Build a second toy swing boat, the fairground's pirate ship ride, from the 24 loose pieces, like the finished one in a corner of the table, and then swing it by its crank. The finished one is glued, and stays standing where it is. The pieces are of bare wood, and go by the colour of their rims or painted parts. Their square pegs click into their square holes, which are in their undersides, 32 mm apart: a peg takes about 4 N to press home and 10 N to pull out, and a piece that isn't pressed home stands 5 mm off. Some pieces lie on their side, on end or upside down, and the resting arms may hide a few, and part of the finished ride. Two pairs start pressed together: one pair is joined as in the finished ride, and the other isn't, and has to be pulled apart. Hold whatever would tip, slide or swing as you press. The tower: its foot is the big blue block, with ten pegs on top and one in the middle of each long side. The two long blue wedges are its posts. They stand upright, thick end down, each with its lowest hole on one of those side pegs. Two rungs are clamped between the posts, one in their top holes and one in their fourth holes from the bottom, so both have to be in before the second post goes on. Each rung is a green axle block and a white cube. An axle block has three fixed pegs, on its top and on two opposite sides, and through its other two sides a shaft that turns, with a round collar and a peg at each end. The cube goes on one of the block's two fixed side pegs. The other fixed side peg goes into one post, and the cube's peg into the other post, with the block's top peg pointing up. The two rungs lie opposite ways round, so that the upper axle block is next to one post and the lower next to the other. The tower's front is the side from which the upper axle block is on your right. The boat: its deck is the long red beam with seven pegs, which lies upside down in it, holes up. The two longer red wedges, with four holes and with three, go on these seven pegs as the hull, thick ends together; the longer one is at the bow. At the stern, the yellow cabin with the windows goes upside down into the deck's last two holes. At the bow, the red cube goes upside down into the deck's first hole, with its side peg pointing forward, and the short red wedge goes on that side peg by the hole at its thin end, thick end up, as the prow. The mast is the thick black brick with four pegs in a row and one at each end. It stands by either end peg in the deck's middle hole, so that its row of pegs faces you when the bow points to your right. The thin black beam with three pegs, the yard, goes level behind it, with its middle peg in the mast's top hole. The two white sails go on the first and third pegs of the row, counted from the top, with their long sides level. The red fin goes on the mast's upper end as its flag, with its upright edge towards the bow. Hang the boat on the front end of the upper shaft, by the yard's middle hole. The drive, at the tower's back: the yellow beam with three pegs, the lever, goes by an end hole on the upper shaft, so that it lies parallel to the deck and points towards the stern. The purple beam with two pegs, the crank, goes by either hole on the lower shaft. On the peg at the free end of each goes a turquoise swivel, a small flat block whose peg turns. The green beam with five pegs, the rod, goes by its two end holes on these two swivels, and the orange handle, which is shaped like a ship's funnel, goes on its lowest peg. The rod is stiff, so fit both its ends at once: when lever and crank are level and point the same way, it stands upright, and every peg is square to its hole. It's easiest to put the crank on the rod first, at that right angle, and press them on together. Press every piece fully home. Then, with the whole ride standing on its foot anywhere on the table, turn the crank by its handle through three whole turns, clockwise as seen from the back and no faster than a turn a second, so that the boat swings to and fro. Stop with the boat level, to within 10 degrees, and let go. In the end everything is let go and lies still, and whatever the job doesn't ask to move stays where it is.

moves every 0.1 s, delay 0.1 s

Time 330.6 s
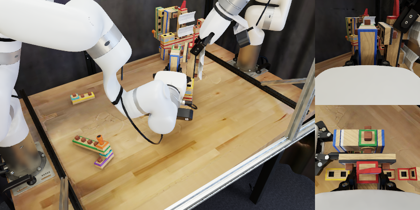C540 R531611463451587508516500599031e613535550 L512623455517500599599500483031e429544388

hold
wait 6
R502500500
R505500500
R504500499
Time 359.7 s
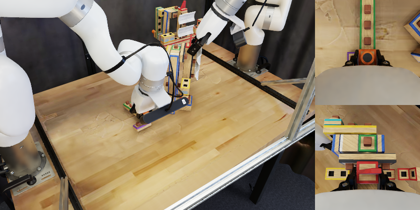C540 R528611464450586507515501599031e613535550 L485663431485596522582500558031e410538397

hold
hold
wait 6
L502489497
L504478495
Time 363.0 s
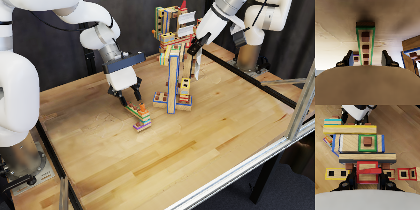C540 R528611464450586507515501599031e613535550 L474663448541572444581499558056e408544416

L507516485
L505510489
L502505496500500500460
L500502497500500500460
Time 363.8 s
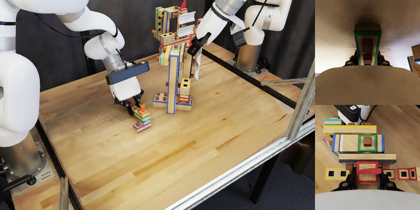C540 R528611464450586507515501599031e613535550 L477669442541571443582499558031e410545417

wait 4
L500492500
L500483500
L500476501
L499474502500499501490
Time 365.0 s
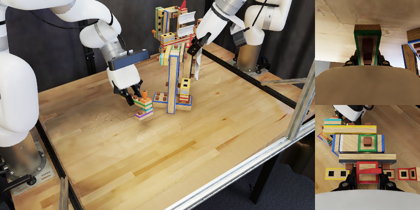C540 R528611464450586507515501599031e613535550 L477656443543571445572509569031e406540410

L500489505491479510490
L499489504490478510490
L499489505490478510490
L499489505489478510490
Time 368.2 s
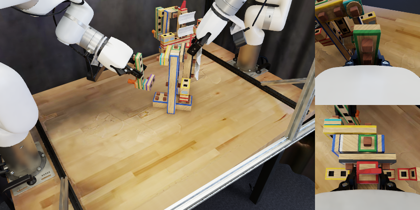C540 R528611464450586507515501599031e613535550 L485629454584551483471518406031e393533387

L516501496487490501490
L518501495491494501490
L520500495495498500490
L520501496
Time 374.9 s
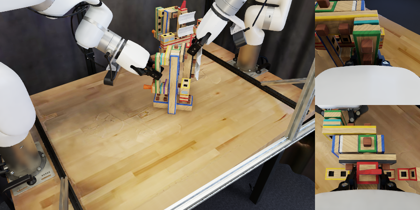C540 R528611464450586507516501599038e613535550 L501629451585551486483502401038e398534390

R500500499500500500505 L500500500500500500505
hold
hold
hold
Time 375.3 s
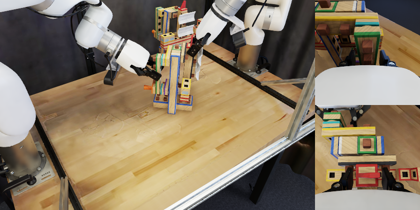C540 R528612464450586507516501599048e613535550 L501628452585551487483502401049e397534389

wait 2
R505491499 L492496501
R510482498 L485492502
R520467500 L474487506
R529458504 L468486506
R534454512 L470501509489499503500
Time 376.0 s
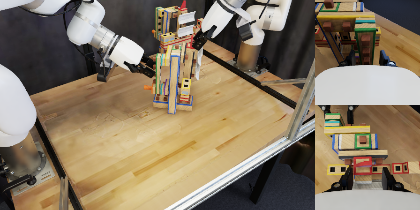C540 R534603465451587509517500599048e615535554 L494625452585551486482502402049e395533387

R536456519 L474518509478500506500
R529466517 L479531513473500508500
R521475511 L484534513471499509500
R510488506 L488531511478500508495
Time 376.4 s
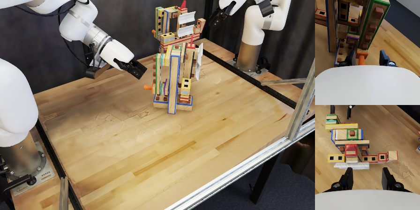C540 R546589471450586508517501599048e619539565 L485630454581551471483473405049e396534394

R503495501 L490525511486500505495
L495512507493500502500
L498504503
hold
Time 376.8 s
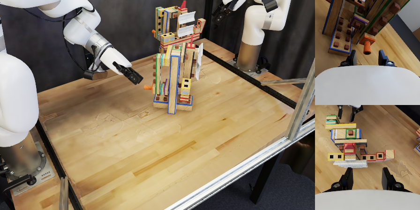C540 R548586473450586507516501599048e620540567 L480641457576549458486450415044e402539408

hold
hold
L507505496
L514510493500499501500
L516512489
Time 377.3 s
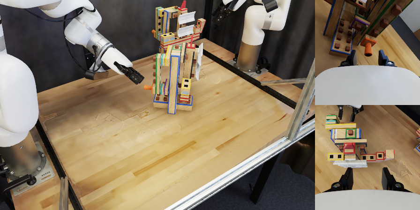C540 R548586473450586507516501599048e620540567 L482642457577550459487450414044e403539408

L515511489
L511508492
L507506494
L503503498501500500495
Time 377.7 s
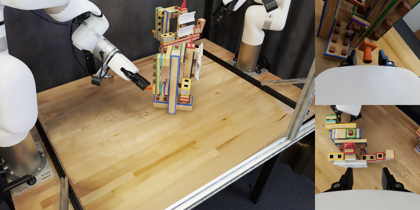C540 R548586473450586507516501599048e620540567 L488645453576550459487450414044e405540409

L501502499500500501495
L500500499500500500490
L500500500500500500490
L500500500500500500490
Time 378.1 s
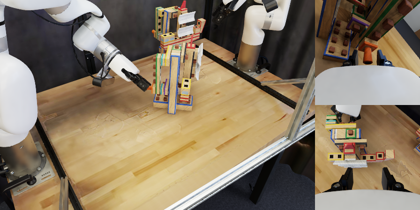C540 R548586473450586507516501599048e620540567 L488646453576550459487450414036e405540409

L500500500500500500490
L500500500500500500490
L500500500500500500490
L500500500500500500490
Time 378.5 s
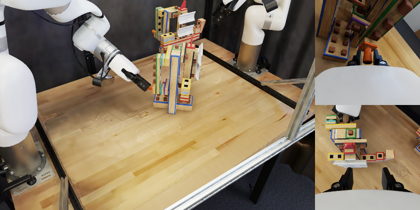C540 R548586473450586507516501599048e620540567 L488646453576550459487450414022e405540409

L500500500500500500490
L500500500500500500491
L500500500500500500495
L500500500500500500495
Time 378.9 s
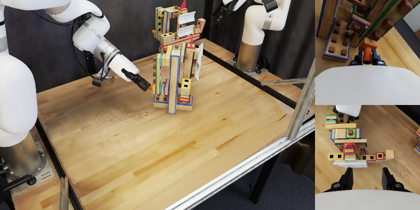C540 R548586473450586507516501599048e620540567 L488646453576550459487450414018e405540409

L500500500500500500495
L500500500500500500505
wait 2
L500504500
L500508501
L500513504502500500500
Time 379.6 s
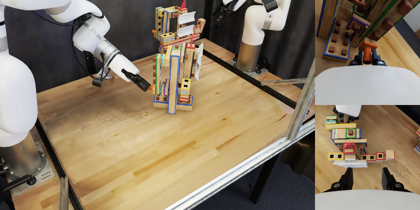C540 R548586473450586507516501599048e620540567 L488646453576550460487450414018e405540409

L500515506504500500500
L501515511506500499500
L502514515508500499500
L503509518511500499500
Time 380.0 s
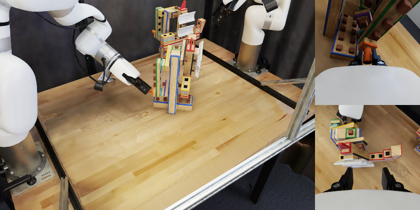C540 R548586473450586507516501599048e620540567 L489652457577553463486458410018e407542412

L503504519513500498500
L503498518515500497500
L503494518516500498500
L502488514516500498500
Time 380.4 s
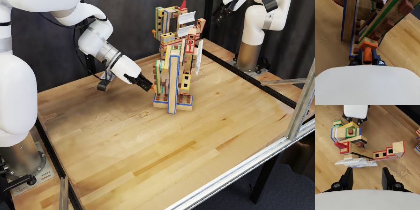C540 R548586473450586507516501599048e620540567 L490653465579556475485478404018e408542412

L502484512515500498500
L501482506511500498500
L501480502507500499500
L500480496500500500500
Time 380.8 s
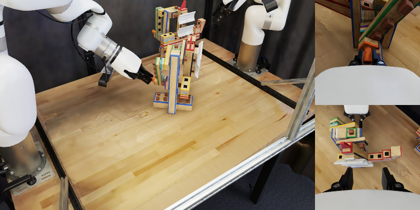C540 R548586473450586507516501599048e620540567 L491646469580558486485497401018e405539407

L500480493495500500500
L498484489489500502500
L498486485483500503500
L497491483481500502500
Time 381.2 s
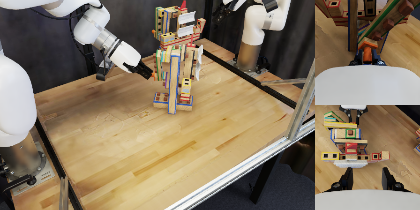C540 R548586473450586507516501599048e620540567 L490640466579558481485488402018e403537403

L497495483481500502500
L497502483484500503500
L497506484487500502500
L497512485490500501500
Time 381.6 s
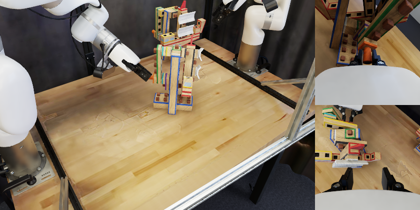C540 R548586473450586507516501599048e620540567 L489637458577554466486461409018e403537404

L497517487493500501500
L497520491495500501500
L498521495
L500521502500500500500
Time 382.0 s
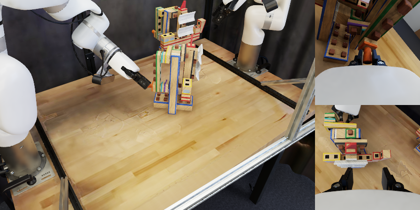C540 R548586473450586507516501599048e620540567 L488644453576550459487451414018e405539408

L500521506502500500500
L501518511505499500500
L502515515508499499500
L502509518511500499500
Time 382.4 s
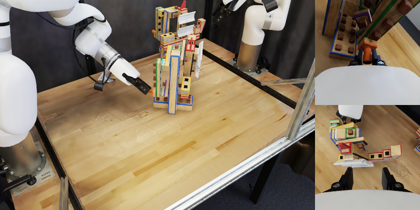C540 R548586473450586507516501599048e620540567 L489652456577552463487456411018e408542412

L502505519513500499500
L503499519515500498500
L503495519516500497500
L502490516516500497500
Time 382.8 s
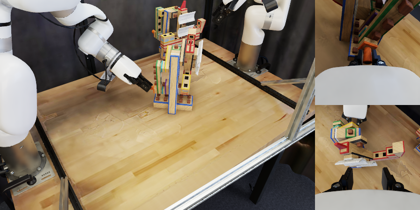C540 R548586473450586507516501599048e620540567 L490653464579556474485477404018e408542412

L502487512515500498500
L501485507511500499500
L500485503508500499500
L500488501505500499500
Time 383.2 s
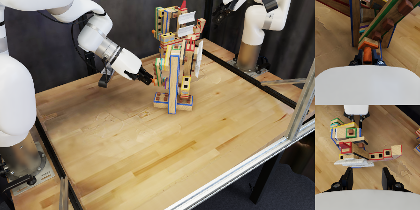C540 R548586473450586507516501599048e620540567 L491648469580558485485496401018e406539407

L500493499
L500497499
hold
hold
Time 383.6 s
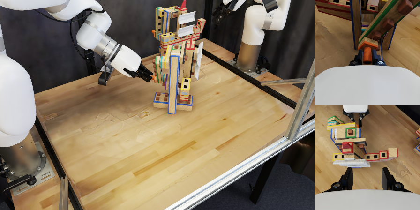C540 R548586473450586507516501599048e620540567 L491645469580558487485499401018e405538405

hold
hold
L500496499
L500492498499501500500
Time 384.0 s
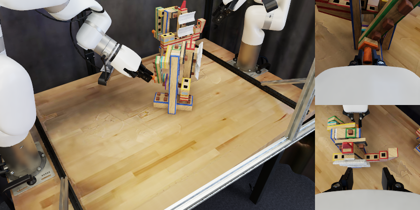C540 R548586473450586507516501599048e620540567 L491645469580558487485499401018e405538405

L499488496495501500500
L499486494492500501500
L498486489487500502500
L497487485482500503500
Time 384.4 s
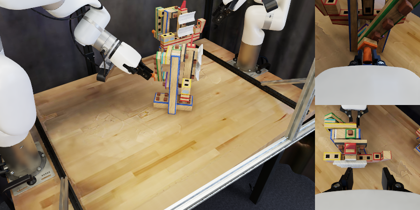C540 R548586473450586507516501599048e620540567 L490640466579558480484488402018e403537403

L497493484481500503500
L497497484482500502500
L496504484485499502500
L496508485488499502500
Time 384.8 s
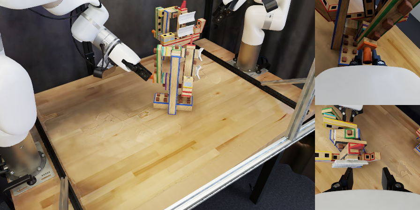C540 R548586473450586507516501599048e620540567 L489637458577553465485461409018e403538404

L497514486491500502500
L497518489494500501500
L498521494497500501500
L499522497
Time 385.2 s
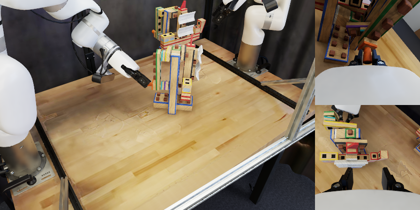C540 R548586473450586507516501599048e620540567 L488643453576550459486451414018e405539407

L500521504501500500500
L501519508503500499500
L502516513506499499500
L502513517508499499500
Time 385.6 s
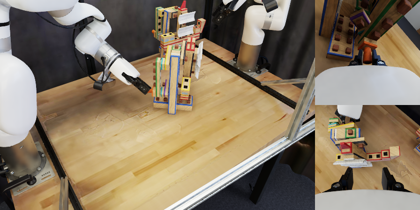C540 R548586473450586507516501599048e620540567 L489651455576551461486454412018e408541412

L502507519511500498500
L503504520514500498500
L503497520516500498500
L503493518516500498500
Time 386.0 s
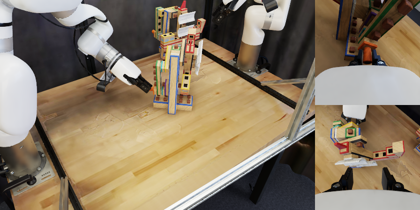C540 R548586473450586507516501599048e620540567 L490654463578555471485472405018e409542412

L502488515515500497500
L502485511515500497500
L501481507511500498500
L501480502507500499500
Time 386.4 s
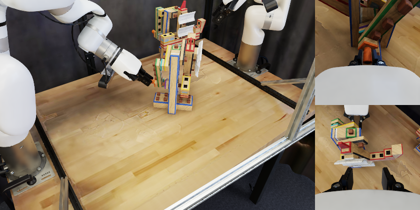C540 R548586473450586507516501599048e620540567 L491649469580557483484493402018e407540409

L500480497500500500500
L499480493494500501500
L498483489488500502500
L498486486483499502500
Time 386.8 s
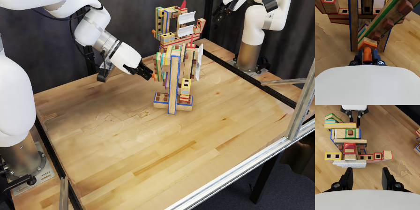C540 R548586473450586507516501599048e620540567 L490640466579558481484490402018e404537403

L497492485482499503500
L496496483481500503500
L497502483484500502500
L497506484487500502500
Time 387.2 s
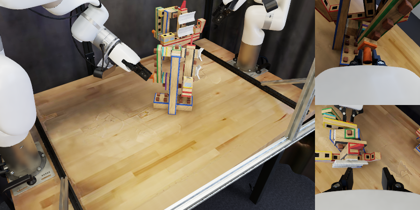C540 R548586473450586507516501599048e620540567 L490637459577554467485465407018e403537404

L497512486490500502500
L497517488493500501500
L498518493496500501500
L498517497
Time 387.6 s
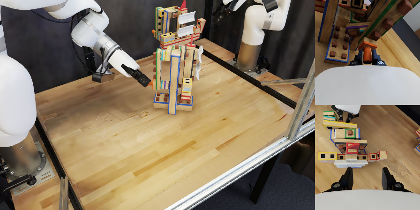C540 R548586473450586507516501599048e620540567 L489642453576550459486451414018e405539407

L499512500
L500508501
L500504501
L500502501
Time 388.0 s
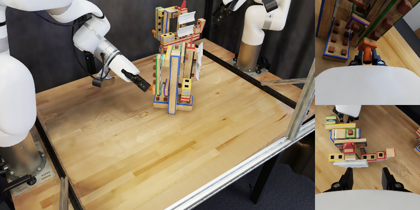C540 R548586473450586507516501599048e620540567 L488646453576550459486450414018e406540409

hold
hold
hold
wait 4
L499500501499499500528
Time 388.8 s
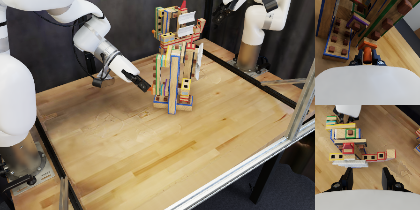C540 R548586473450586507516501599048e620540567 L488647453576550459486450414018e407540409

L499500500499499500528
L500500500500500500521
L500500499500500500505
hold
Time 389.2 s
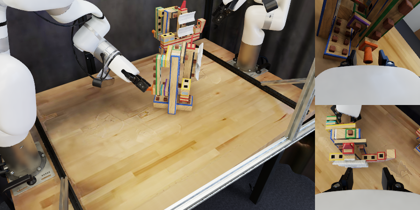C540 R548586473450586507516501599048e620540567 L488647453576550459487450414045e407540409

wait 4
L492495504
L485490508
L473477517
L466465520
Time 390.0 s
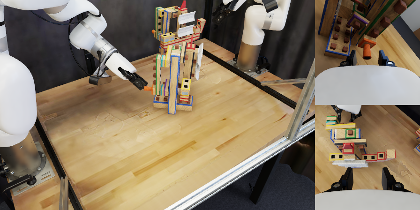C540 R548586473450586507516501599048e620540567 L484644454576550458486449415045e405539408

L473466520
L483473514
L492486506
L497495504
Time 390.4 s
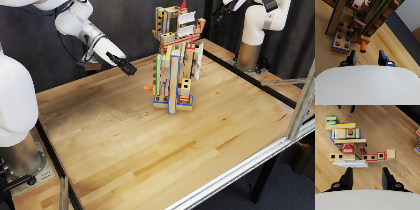C540 R548586473450586507516501599048e620540567 L474632460576550459487450415045e400537404

hold
hold
hold
hold
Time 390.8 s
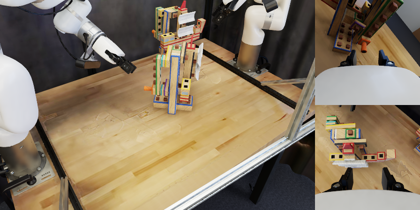C540 R548586473450586507516501599048e620540567 L474631461576550459487450414045e399537404

hold
hold
hold
hold
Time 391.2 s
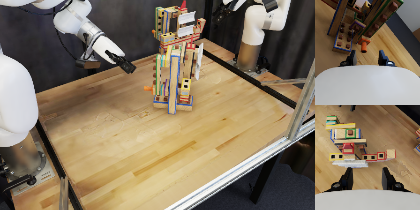C540 R548586473450586507516501599048e620540567 L474631461576550459487450414045e399537404

hold
hold
hold
hold
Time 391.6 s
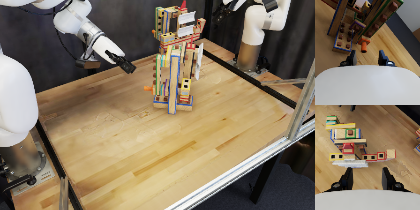C540 R548586473450586507516501599048e620540567 L474631461576550459487450414045e399537404

done
